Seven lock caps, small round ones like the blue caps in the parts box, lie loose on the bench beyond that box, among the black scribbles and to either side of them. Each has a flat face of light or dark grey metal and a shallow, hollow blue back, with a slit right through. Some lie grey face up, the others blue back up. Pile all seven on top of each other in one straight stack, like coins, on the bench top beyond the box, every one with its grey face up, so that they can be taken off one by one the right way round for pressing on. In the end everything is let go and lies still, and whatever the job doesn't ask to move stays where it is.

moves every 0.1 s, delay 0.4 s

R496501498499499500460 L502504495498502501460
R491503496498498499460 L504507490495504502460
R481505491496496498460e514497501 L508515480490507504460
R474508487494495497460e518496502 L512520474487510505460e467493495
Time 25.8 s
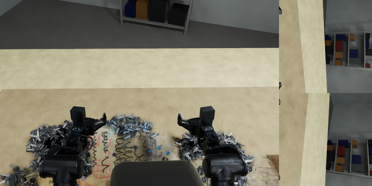C549 R560698395484528595599501516107e575695260 L451697394515526595599499485107e438696259

R467511484492493495463 L515527468485512507464e461490497
R460511482491491495475 L513532465483514509475
R454512480491490496490 L516536464481515508489
R451513478490490496500 L514536467482515508500
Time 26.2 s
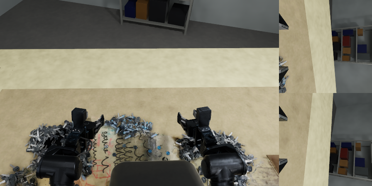C549 R555700392482533593598500519061e577694261 L453701389521536591597500477062e433695258

R448516477489490495500e498497518 L513534475484513507500
R446516478489490495500e496497522 L510535480485512507500
R451519479489489494500 L506526489489509505500
R451520479489489495500 L502519496492506504500
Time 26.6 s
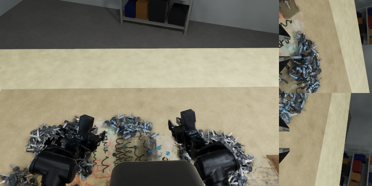C549 R539707384474547584595497531031e579694263 L459715374532560573591502458031e421691259

R454520481490490496500 L501509500496503502500
R458521483490491496500 L501502501
R467522487491493496500e492494520
R473521490493493497500e497493520
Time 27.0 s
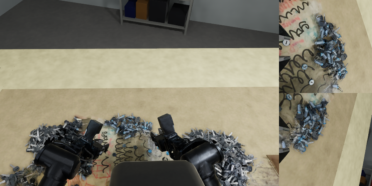C549 R519716374467563570589497545031e575693270 L462728367536575555584500445031e415687265

R489517497496495497500
R494513499497497498500
R498506501
Re505497506
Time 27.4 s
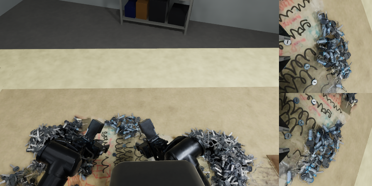C549 R504725367463574556583500555031e570692277 L462729367536577553583500444031e415687267

Re505498504
R503500502
hold
hold
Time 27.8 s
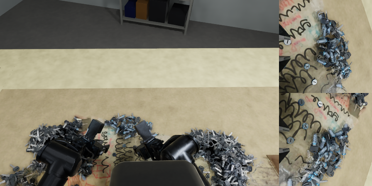C549 R501729366463577552581500558031e570691280 L463729367536577553583500444031e415687267

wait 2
R498502504 L500502505
R495505507 L500505511
R492510512 L500510518
R489514514e500492517 L501515520
R490519513e502492516 L501517514
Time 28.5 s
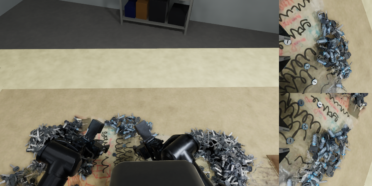C549 R501729367463577552581500558031e571690281 L463729367536577553583500444031e415686267

R496522513 L501515508
R498519507 L501509503
R498514503 L501503501
R498509501
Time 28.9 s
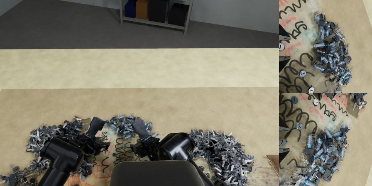C549 R498734371462576552581501558031e570688285 L462734373536577553583500444031e416686271

R498506500e505496505
R499503499e506496505
R503502501
R501500501500500500480
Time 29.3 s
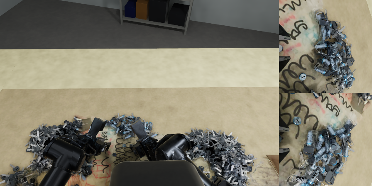C549 R497741374463577552581500558031e570687287 L463737375536577553583500444031e417686272

R500499501500500500480
R500499501500500500486
R500499500500500500494
R500500499500500500494
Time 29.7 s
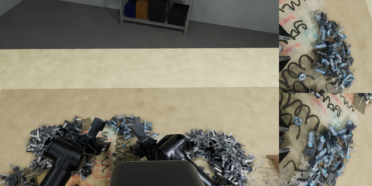C549 R497742374463577552581500558028e571686288 L463737375536577553583500443031e417686272

R500500500500500500494
R500500500500500500504
hold
R500497500
R500494500
R494489499
R488486499
R477488497e489496509
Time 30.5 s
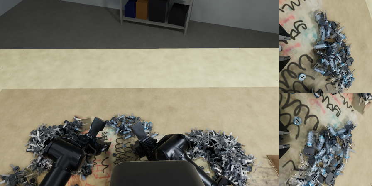C549 R497741374462577552581500558017e571686288 L463737375536577553583500444031e417686272

R472493496e486495510
R478500497
R483503498
R492503499
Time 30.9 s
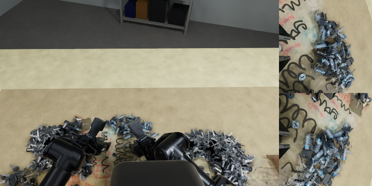C549 R494738373463577552581500558017e570686289 L463737375536577553583500444031e417686272

R496501499
hold
Re501498504
R497500504 L500505500
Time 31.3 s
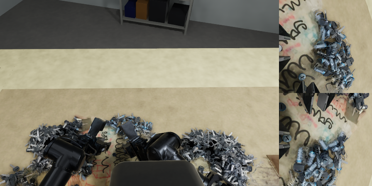C549 R487738372462576552581500558017e566685291 L463737375536577553583500444031e417686272

R496500509 L500510500
R493500511 L500514499
R491501510 L500514499
R495503506 L500510499
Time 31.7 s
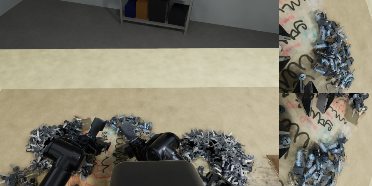C549 R486738372462576552581500558017e565685292 L463737375536576553583500444031e417686272

R497503503e503494509 L501507499
R499503501e505494509 L501503499
R503502503 L500503498
R502501501 L500502498499500500481
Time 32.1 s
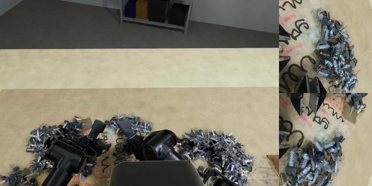C549 R484739375463576553581500558017e563683295 L463741375536576553583500444031e418687271

L500502498499500500481
L499502498499500500486
Re504496505 L498502498499500501495
Re504496505 L498502498499500501495
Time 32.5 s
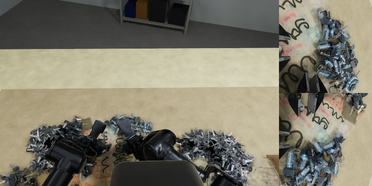C549 R483740376462576552581500558017e564682297 L463742375536576554583500444028e418687271

R503500503 L499502498499500501495
R501500502 L499502498500500500505
L499502499
L499502498
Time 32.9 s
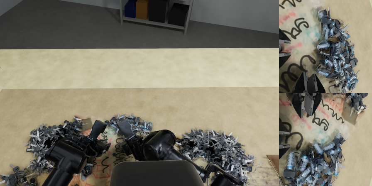C549 R483740375462576552581500558017e565681297 L463742375537576554582500443017e418687271

L498502498
L498502498
L499502499
L499503499
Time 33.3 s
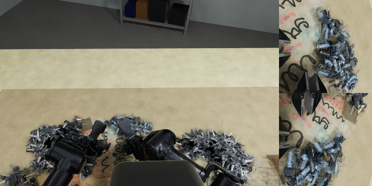C549 R483740376463576552581500558017e565681298 L463742375537576554582500443017e418687271

L499502499
R500500500500500500514 L499502498
R500500500500500500513 L499503498
R500496500500500500510 L499503498
R500492500 L499502498
R506488499e512495506 L499499498
R513487498e519495505 L499496498
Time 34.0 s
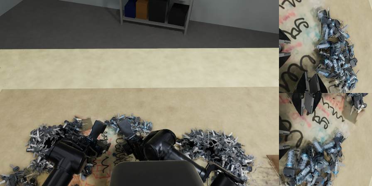C549 R483740376463576552581500558024e565680298 L463742375537576554582500443018e418687271

R526490498 L505490498
R531492495 L511485499
R538496492 L524485498
R540498490 L533488497
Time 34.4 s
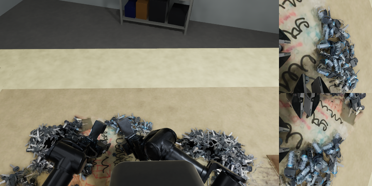C549 R484737375462577552581501558029e568680298 L463742375536576554582500443018e418687271

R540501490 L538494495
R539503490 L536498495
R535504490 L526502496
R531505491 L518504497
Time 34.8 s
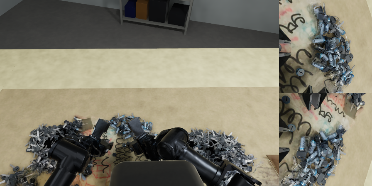C549 R496733373462576553581500559029e579679296 L469737374536577554583501444018e421688272

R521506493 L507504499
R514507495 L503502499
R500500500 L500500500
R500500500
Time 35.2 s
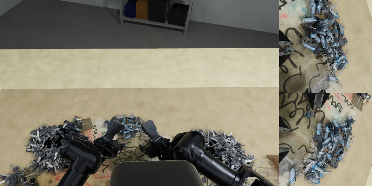C549 R510734370462576553581500558029e591679291 L481737372536576554583500444013e428690273

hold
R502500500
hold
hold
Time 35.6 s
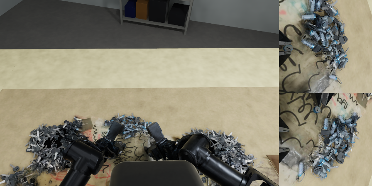C549 R514735368463577552581500558029e595678289 L482738372537576554582500443013e429691273

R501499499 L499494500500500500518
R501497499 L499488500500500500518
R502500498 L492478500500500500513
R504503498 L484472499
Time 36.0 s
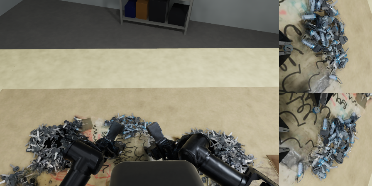C549 R514735368463576552581500558029e595678289 L482738372536576553583500444013e429691273

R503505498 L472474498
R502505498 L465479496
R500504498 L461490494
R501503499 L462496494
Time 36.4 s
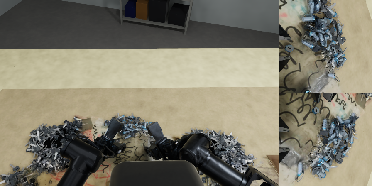C549 R514734368462576553581500558029e595678289 L480732371536577552582500443030e427690273

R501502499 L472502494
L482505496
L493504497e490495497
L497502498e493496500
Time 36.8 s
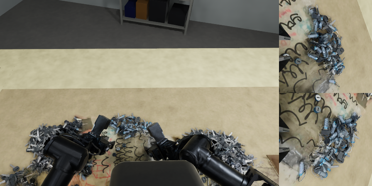C549 R515735368462576553581500558029e596678289 L467725369537576553582500443030e419687271

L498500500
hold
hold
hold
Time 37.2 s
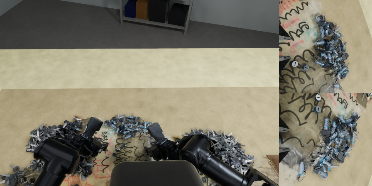C549 R515735368462576553581500558029e596678289 L461726368536577553583500444030e413685268

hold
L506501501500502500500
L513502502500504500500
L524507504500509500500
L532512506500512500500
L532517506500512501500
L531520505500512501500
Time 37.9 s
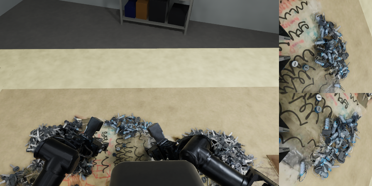C549 R515736368463576553581500558029e596678289 L463727368537577552582500442030e413685270

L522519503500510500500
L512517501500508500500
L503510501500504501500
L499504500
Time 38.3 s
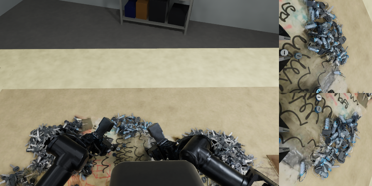C549 R515736368463576553581500558029e596678289 L474732370545576546572500430030e414683275

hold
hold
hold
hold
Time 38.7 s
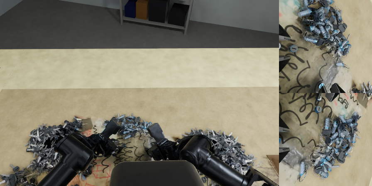C549 R515736368463576553581500558029e596678289 L479737371549577542565500424030e415682278

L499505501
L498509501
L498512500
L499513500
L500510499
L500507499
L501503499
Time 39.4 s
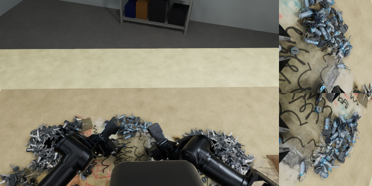C549 R515736368463576553581500558029e596678289 L478739371548577542565501424030e415682278

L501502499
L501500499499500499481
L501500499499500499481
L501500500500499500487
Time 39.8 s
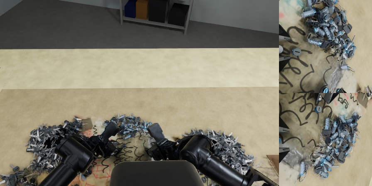C549 R515736368463576553581500558029e596678289 L478742372548577542565501424030e415683278

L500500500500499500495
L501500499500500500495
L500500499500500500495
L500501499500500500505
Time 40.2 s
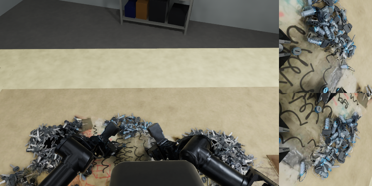C549 R515736368463576553581500558029e596678289 L478742371549577542565500424018e415683278

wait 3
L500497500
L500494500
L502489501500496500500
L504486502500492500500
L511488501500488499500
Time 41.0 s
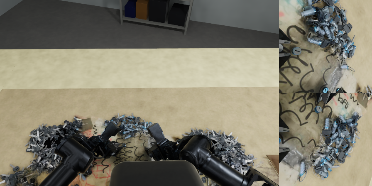C549 R515736368463576553581500558029e596678289 L478742371549577542565500424018e415683278

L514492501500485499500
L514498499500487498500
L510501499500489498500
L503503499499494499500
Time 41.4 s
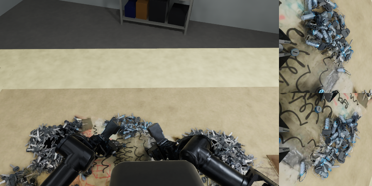C549 R515736368463576553581500558029e596678289 L478738372544577546571501430018e418684277

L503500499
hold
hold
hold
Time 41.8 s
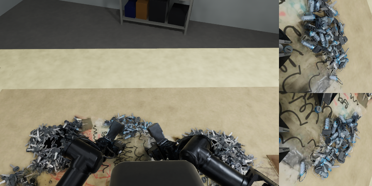C549 R515736368463576553581500558029e596678289 L482737372536577553582501443018e427689274

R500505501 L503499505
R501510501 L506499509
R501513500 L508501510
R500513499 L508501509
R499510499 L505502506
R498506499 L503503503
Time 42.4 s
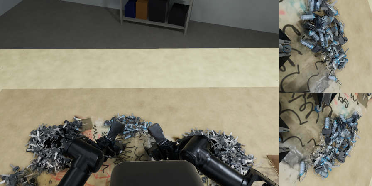C549 R515737368463576553581500558029e596678288 L483738373536577553583500444018e428690275

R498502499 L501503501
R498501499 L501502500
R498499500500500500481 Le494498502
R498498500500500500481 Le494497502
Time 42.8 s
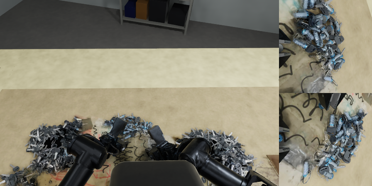C549 R516741368463577553581499558029e595679288 L485738376536577553583500444018e430689278

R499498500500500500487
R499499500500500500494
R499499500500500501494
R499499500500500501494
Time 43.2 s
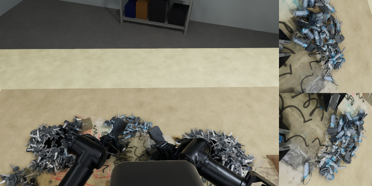C549 R515742368463577553581500558021e595679288 L485739376536577553583500444018e430689278

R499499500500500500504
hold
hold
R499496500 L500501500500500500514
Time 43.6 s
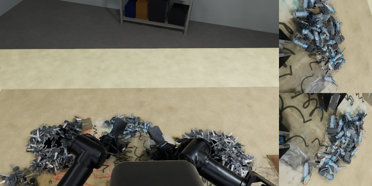C549 R515742368463576553581500558017e595679288 L485739376536577553583500444018e429689278

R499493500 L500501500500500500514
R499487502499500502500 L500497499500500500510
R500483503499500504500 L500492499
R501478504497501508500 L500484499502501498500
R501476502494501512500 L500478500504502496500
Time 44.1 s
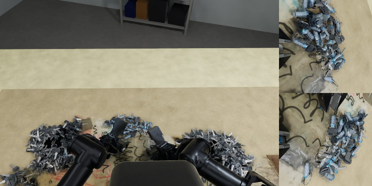C549 R515741368463577552581500558017e595679288 L485739376536577553583500444024e429689278

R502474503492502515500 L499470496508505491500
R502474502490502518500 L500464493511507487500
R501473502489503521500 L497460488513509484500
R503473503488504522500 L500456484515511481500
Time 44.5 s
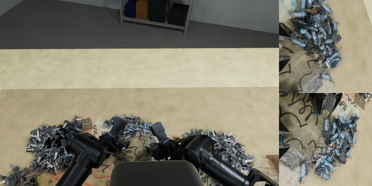C549 R514735368456576549581510558017e597678288 L485735376538575554582500443030e427688277

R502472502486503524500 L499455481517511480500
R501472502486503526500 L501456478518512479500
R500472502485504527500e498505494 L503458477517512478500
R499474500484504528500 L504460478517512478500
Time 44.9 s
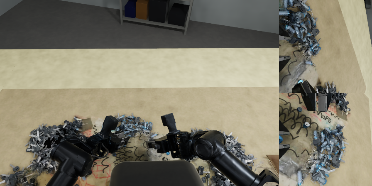C549 R513724367437567539575541552016e601676287 L487718373559555559573494432030e418688269

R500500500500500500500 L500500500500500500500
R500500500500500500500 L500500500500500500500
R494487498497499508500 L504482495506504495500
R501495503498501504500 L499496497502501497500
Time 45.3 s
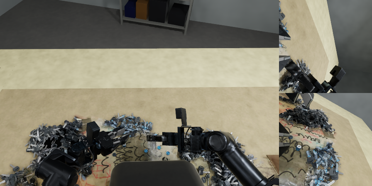C549 R512711367416545529554576537012e602676285 L489697365582516555557493418030e412687256

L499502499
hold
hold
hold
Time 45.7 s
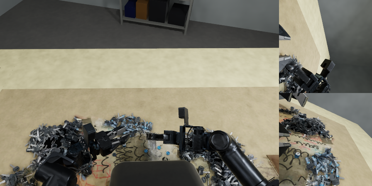C549 R512710367414542528550579535012e601677285 L490694364584510554554494416030e412687255

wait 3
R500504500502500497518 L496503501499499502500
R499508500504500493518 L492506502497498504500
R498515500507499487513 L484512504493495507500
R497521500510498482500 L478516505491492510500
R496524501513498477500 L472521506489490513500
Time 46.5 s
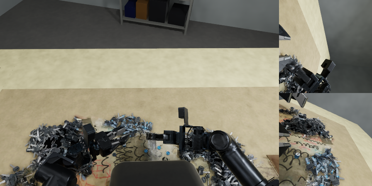C549 R512710367414542529550579535014e601677285 L489695364583511554555493417030e412687254

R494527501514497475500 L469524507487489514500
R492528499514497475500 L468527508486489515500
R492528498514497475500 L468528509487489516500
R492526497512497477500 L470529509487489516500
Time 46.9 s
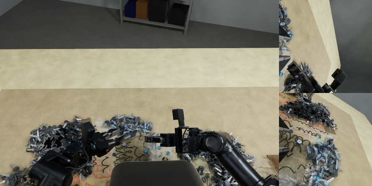C549 R512717368425556534566561544029e600677286 L482702365576527559563491423030e409685255

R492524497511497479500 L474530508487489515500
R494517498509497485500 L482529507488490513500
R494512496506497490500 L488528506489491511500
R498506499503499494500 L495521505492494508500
